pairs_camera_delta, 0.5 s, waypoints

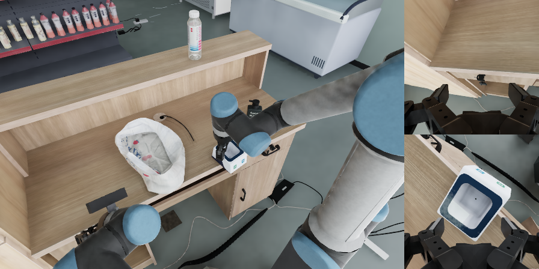R 86 46 923, 10 45 89, -30 86 -41, 85. L -292 262 692, -61 30 73, 69 -25 68, 85. Camera 777, 0 -70 -71

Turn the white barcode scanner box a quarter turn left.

R: position x=+2 y=+21 z=+21 rotation rx=-0.3 ry=+0.2 rz=-0.2 grip=+1 | L: position x=+0 y=+0 z=+0 rotation rx=-0.1 ry=+0.1 rz=+0.0 grip=+1
